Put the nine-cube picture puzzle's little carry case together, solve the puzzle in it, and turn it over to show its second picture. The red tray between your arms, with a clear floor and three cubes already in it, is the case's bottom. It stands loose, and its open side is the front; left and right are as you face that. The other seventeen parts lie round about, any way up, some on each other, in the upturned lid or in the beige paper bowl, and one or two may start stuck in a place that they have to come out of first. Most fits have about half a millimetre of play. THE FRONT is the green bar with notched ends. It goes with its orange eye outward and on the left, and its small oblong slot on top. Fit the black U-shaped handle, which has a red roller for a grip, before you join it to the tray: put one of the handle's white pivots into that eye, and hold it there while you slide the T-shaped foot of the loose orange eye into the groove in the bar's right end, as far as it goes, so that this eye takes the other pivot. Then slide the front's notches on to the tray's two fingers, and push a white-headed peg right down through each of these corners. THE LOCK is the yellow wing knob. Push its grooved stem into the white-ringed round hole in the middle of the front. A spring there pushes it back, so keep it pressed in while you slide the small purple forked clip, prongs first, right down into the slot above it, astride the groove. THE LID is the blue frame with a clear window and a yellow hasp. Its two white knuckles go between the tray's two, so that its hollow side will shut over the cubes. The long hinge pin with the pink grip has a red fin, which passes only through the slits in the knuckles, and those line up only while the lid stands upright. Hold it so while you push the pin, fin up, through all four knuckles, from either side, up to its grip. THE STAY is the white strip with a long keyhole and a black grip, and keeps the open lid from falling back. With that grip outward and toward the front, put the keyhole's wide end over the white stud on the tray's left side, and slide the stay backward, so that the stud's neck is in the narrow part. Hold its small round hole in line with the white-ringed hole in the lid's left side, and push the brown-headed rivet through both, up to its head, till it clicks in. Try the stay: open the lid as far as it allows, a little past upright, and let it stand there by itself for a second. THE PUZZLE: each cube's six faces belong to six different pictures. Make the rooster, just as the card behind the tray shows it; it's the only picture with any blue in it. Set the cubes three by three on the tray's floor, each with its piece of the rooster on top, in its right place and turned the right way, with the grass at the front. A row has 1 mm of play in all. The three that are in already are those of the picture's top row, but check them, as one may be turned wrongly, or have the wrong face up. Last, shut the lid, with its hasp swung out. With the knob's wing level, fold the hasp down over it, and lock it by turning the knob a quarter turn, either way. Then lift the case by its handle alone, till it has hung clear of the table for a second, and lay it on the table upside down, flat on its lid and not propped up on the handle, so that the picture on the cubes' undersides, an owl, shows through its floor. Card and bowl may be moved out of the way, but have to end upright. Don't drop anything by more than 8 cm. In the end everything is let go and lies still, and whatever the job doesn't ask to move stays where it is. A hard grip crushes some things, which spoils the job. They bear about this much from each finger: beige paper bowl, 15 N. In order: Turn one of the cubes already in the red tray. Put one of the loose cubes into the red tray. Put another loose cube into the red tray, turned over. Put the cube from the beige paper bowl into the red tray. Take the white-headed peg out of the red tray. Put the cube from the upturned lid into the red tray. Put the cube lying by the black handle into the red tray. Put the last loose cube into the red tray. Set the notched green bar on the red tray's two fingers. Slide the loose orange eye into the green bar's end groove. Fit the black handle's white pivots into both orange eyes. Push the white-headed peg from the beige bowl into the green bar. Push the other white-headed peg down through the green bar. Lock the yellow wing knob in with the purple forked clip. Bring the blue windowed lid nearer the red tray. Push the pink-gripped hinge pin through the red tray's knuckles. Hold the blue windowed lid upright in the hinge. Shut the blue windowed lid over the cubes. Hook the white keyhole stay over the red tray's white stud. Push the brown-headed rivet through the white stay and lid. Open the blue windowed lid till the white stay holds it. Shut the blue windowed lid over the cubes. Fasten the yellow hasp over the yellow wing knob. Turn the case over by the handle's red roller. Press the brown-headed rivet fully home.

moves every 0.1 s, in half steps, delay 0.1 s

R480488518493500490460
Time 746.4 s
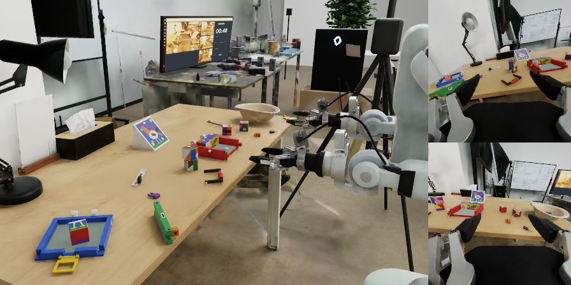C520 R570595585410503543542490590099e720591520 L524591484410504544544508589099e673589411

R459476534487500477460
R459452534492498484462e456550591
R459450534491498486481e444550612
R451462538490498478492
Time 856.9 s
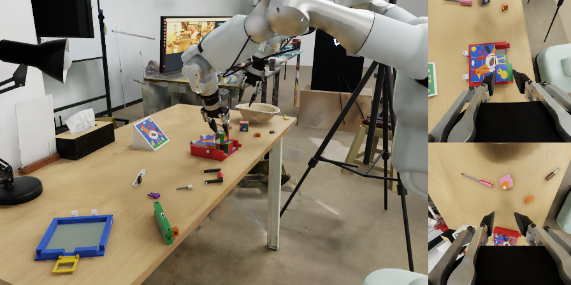C520 R530589615471596505587528459046e640489613 L505599552522588543589499455038e540498453

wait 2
L499514498
L499524498
L499526498
L502514504
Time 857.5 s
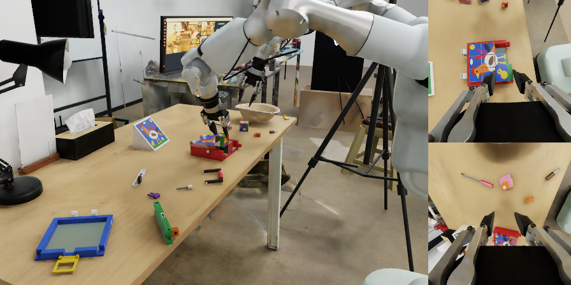C520 R530589615471596505587528459046e640489613 L505603552523588543589499455038e540499453

L503508507
L503510507
L503514505e494518496
L501516502e493520494
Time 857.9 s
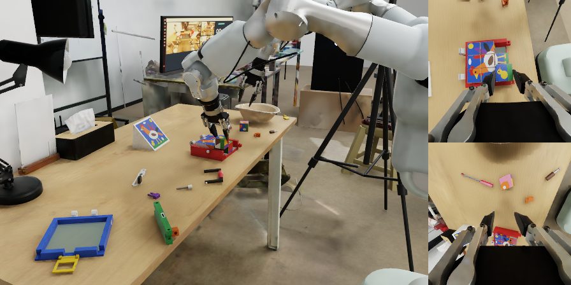C520 R530589615471596505587528459046e640489613 L505605553522588542589499455038e539501453

L502514504
L499508503
hold
hold
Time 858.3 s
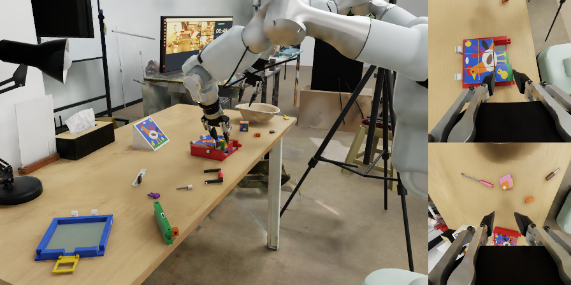C520 R530589615471596505587528459046e640489613 L505607553523588543590499455038e538503453

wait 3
L500506500
L500512500
L499514498
L499508498
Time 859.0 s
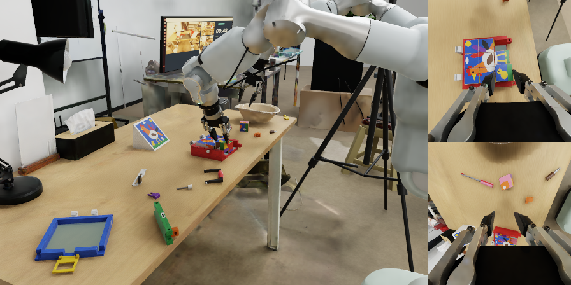C520 R530589615471596505587528459046e640489613 L505608553522587543589499455038e538503453

hold
hold
hold
R499516507512494492517 L496502500
R500532513526488484517 L494502501
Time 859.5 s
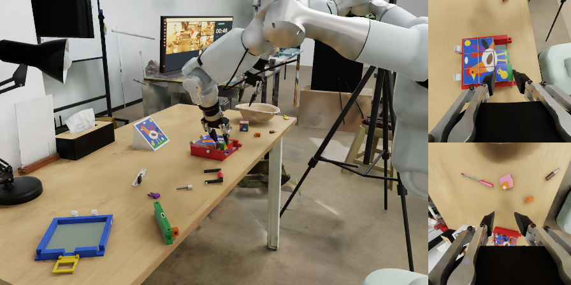C520 R530590616472596507588528461051e637488611 L505608553522587543589499455038e538504453

R499542512531486477512 L496500502500500500514
R500542513530488475500 L497500499500500500510
R499540516527490477500 L496474495500500500507
R500534515524492480500 L496454491
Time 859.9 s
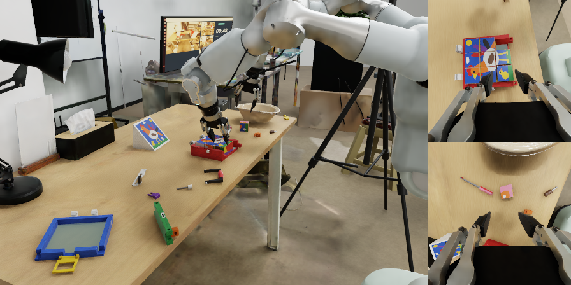C520 R530598618487596525595520475063e624487604 L505608553523588543589499455046e538503453

R500526513519494485500 L493448490
R501526511518492483500 L497472495e499496483
R500526513518492483500 L504492498e497508488
R498526510517492484500 L505500502
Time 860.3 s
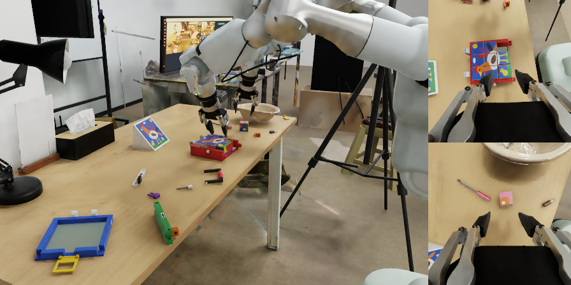C520 R530604620496592538598511482063e614488597 L503601552522588543589500455046e539501451

R499516507509496491500e468502469 L504502500
R498512505507498492500e471502471
R501508511511496491500
R498514505510494489500
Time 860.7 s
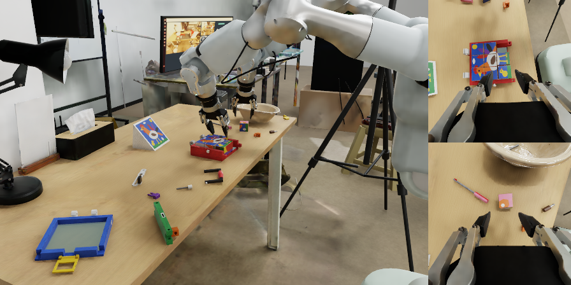C520 R530606621502590544599505486063e607489591 L503601552522588543589499455046e539502451

R501516506508496490500
R499514507509496491500
R499512507509496491500
R499506503505498496500
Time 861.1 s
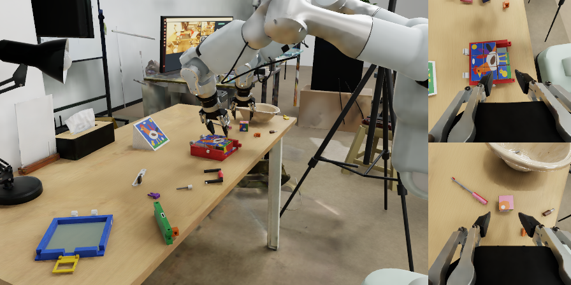C520 R530609622506587550599499489063e602492587 L504601552522588543589499455046e539502451

hold
hold
hold
R503514507 L489492472499498507500
R509530511500496500500 L478484446499494512500
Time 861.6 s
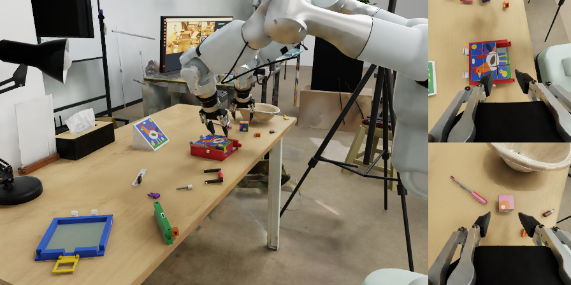C520 R530610623506586550599499489063e601493587 L503601550521588543589501455046e539500448

R517542512 L472476434500492513500
R514530507499496498500 L485486458500496509500
R507520506 L487486458498498510500
R503516507 L479482446497496512500
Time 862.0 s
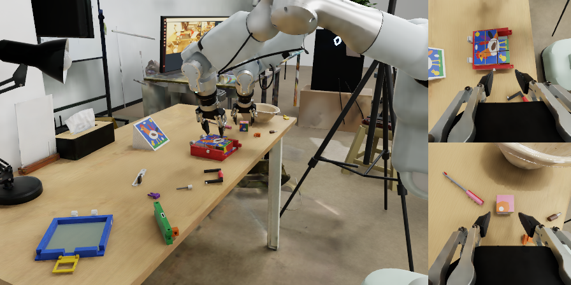C520 R532616625505586550600499492063e601495588 L499598540512590543591507459046e541496437

R504520509 L472476434498492514500e513486428
R503514507 L485486458500496509500e507498448
R503506505500500500464 L490484463502496508500
R499502503500500500464e494498492 L479478450500496513500
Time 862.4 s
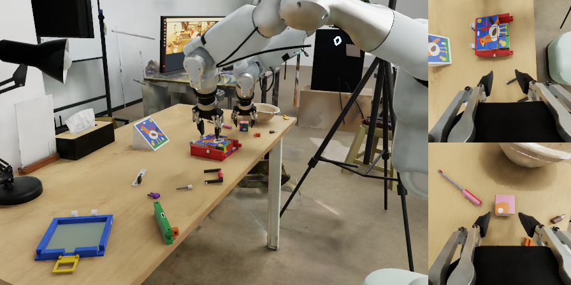C520 R532618626505586550600499492054e601497588 L494594529503591542592514462046e543493427

R501500502500500500474e493496490 L472476434500492513500
R498498501502500499490 L485486458500496509500
R499484498500500500490 L485486458500496509500
R498470496498500501490 L478482448499494512500
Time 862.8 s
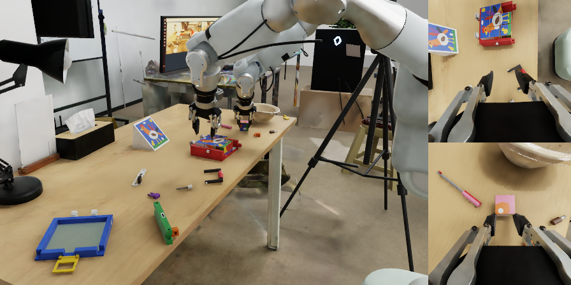C520 R532618626505586550600499492037e601495588 L490591518495591542591521466046e547491417

R496460495 L472478434498492514500e523504435
R499474498 L485484458498496510500e514508454
R494476478485502507490 L498490490
R491470460475504514490 L502496504
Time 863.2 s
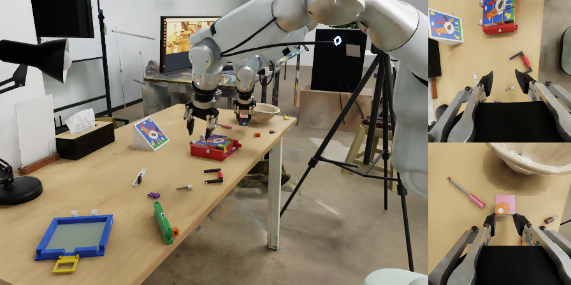C520 R532612624504588547600500491037e604491589 L486588509487591540591526469046e549491409

R482464456471506518490
R483474448466506518490
R485480448466506518490
R484482450466506518490
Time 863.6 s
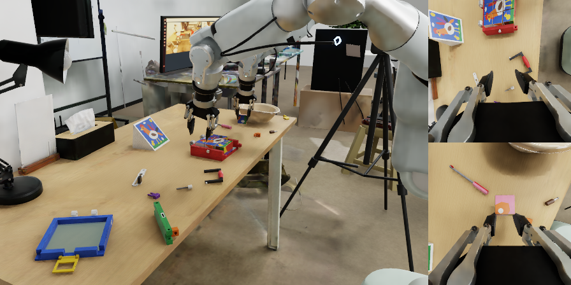C520 R529606615494596526598510486037e613488597 L486588509487591540591527469046e549491409

R484484446465504516490
R486484449467506515490
R483486448466506513490
R483488448465506514490
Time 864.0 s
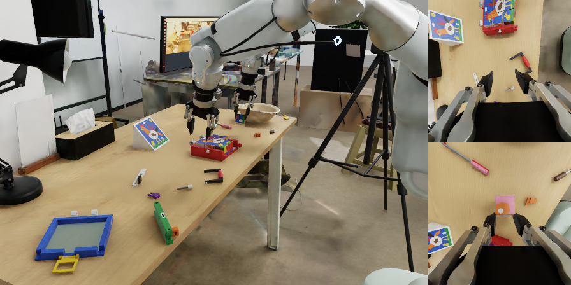C520 R525603604484599503596516479037e621490604 L486588509487591540591527469046e549491409

R484490450464506512490
R485490452464506512490
R484492450466506511490
R485494452466508511490
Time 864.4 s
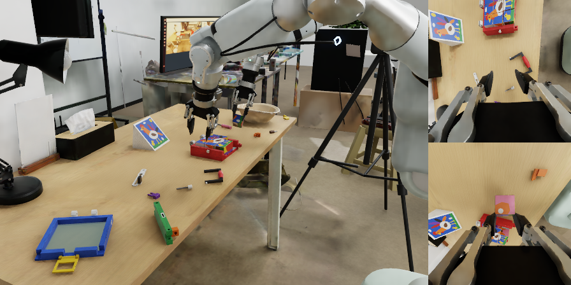C520 R522600594475595479594518471037e626495610 L486588509487591540591527469046e549491409

R484496450463506510490e518544525
R485496452462506509490
R485498452464506508490
R482498451464504508490
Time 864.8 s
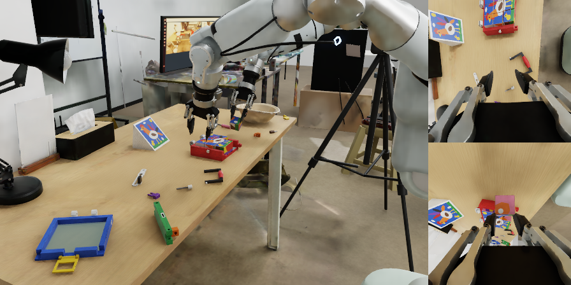C520 R519599584468584456592516463037e629504614 L486588509487591540591527469046e549491409

R483498453461504507490
R484502457463506506490
R486504460468504506490
R488504464471502504490
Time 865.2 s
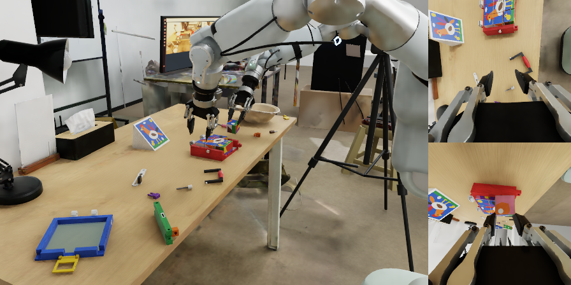C520 R516599575463569437590510458037e629512616 L486588509487591540591527469046e549491409

R489504472477502502490
R492502484487502501490
R492502482490502502490
R491498480486502504490
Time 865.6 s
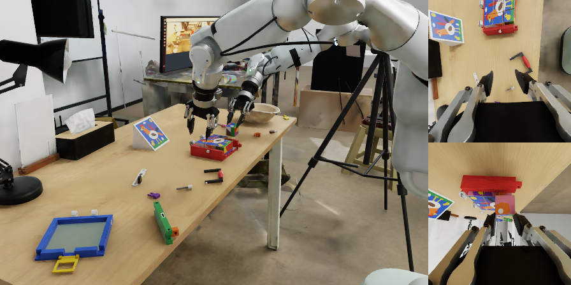C520 R515599571461560430589506456037e629518616 L486588509487591540591527469046e549491409

R493504481487500501490
R492504484487500501490
R491500480487500501490
R493502481487502501490
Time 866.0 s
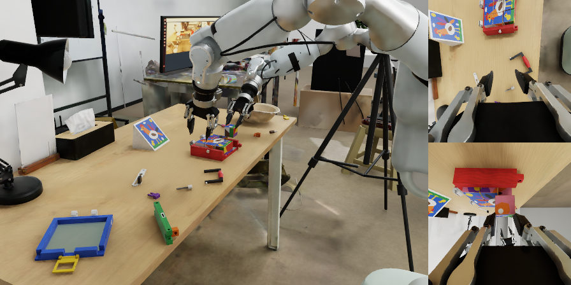C520 R514600568461554425589503455037e628521616 L486588509487591540591527469046e549491409

R493500485492502502490
R495502494
R494498496
R496498495
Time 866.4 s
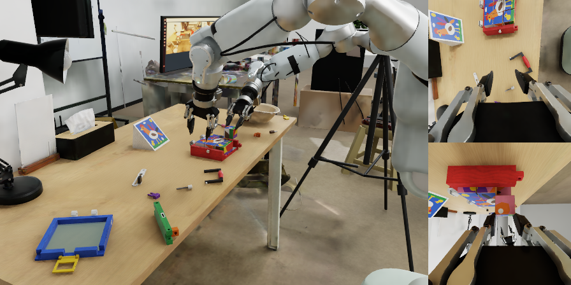C520 R514600567460552424589502455037e627523616 L486588509487591540591527469046e549491409

R495498494
R495498494
R498500496
hold
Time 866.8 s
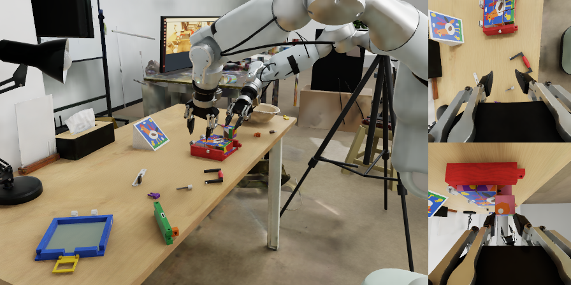C520 R513600566460551424589502455037e627523616 L486588509487591540591527469046e549491409

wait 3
R503500501
R506500504
R509500505
R510500507
R506512504
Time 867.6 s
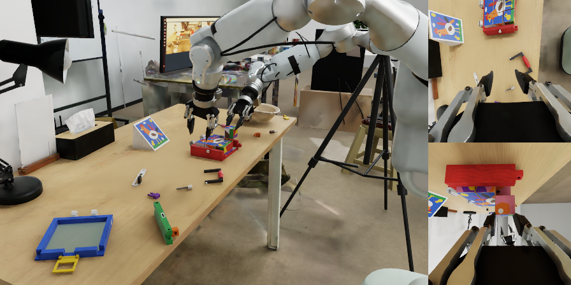C520 R515600566460551424589502455037e628523616 L486588509487591540591527469046e549491409

R503522503
R503522503
R499512498
R496504495
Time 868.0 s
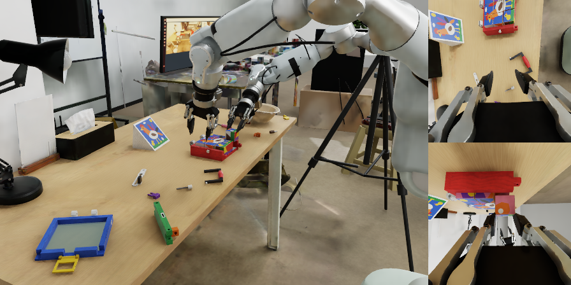C520 R515603567460551424589502454037e628524616 L486588509487591540591527469046e549491409

R497502493
R497502493
R499508494
R500514496
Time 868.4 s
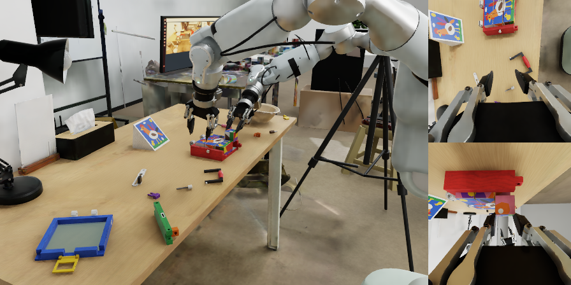C520 R515603566460551424589502454037e627525616 L486588509487591540591527469046e549491409

R499510498
R499510498
R499514498
R501512497
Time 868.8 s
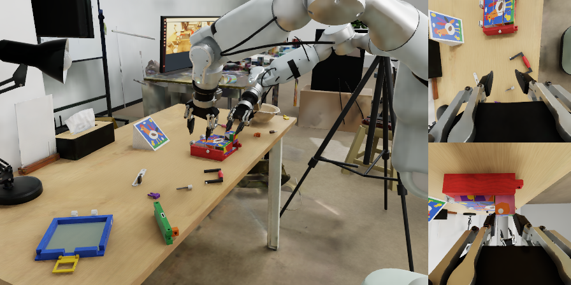C520 R514605566459551424589502454037e627525616 L486588509487591540591527469046e549491409

R501506497
hold
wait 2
R500506500
R500512500
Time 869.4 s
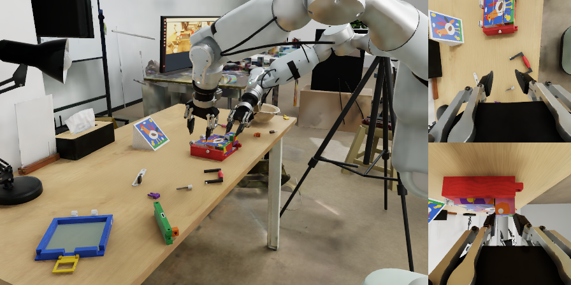C520 R514606566460551424589502454037e626526616 L486588509487591540591527469046e549491409

R502510499
R502504499
hold
hold
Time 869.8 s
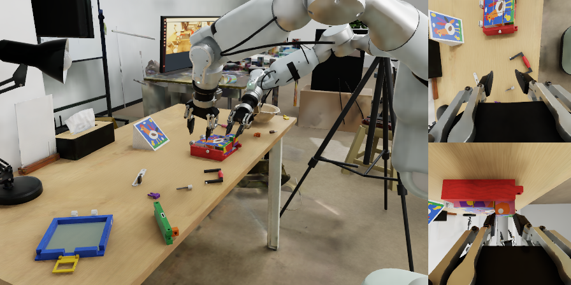C520 R515607566460551424589502454037e626527615 L486588509487591540591527469046e550491408

R498500501 L492506473500492496493
R497500503 L486514445498486492493
R495500504 L479520426498480492495
R495500504500498500514 L478518429498480492500
R496500502498498501510 L481518430496480491500
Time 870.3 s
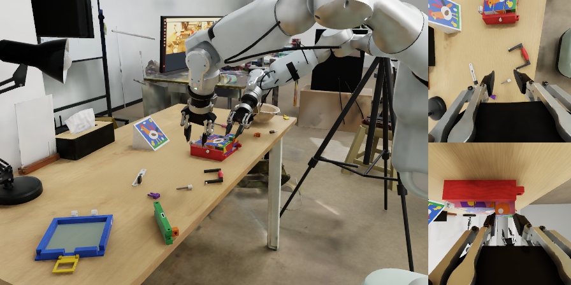C520 R514608566461551424589502455039e625527615 L483591497488592538595521479041e551493404

R496498502498500501507 L481516430496482491500
R502482508 L481516430498482492500e509526467
R506462513 L478518429498480492500e509528467
R507450519 L482518431498480490500
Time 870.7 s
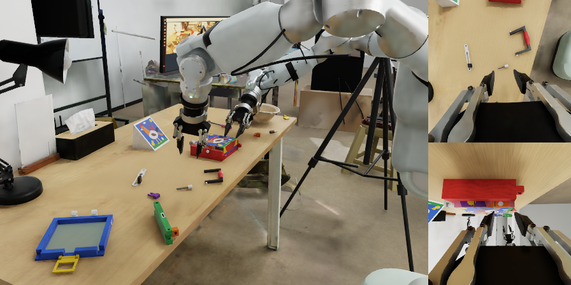C520 R515605567461551423590502456046e625526615 L479595482489593534598515491041e553496398

R503468512 L480516432497480493500
R500488504 L480520428497480493500
L483520429498480492500
L481518430498480492500
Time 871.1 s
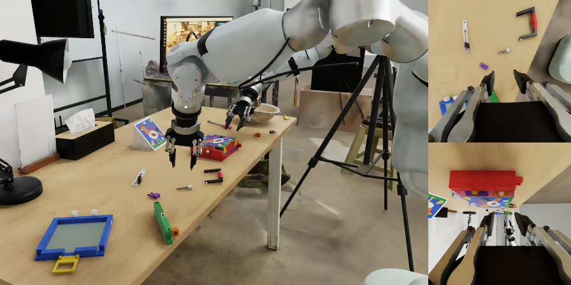C520 R515601568461551423590502456046e627524616 L475598469489594531599510504040e555499394

L482520427496480491500
L482520427496480491500
L480520428497478493500
L482522427497478493500
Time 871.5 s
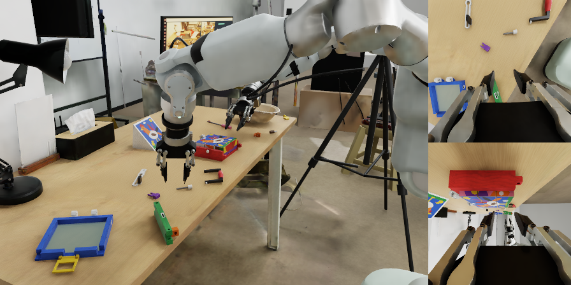C520 R515601568461550423590502456046e627524616 L471602454490596527598505517040e556501392

L485520434497482493500
L490514454498488496500
L491510462498488496500
L492510464498488496500
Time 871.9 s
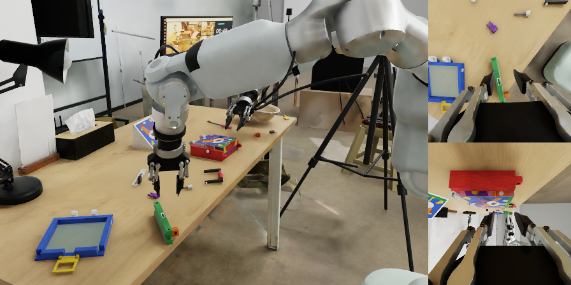C520 R515601568461550423590502456046e627524616 L468605445491596525597503526040e556502391

L492510464498490496500
L496510471500492496500
L495508476501494497500
L497508479499494498500
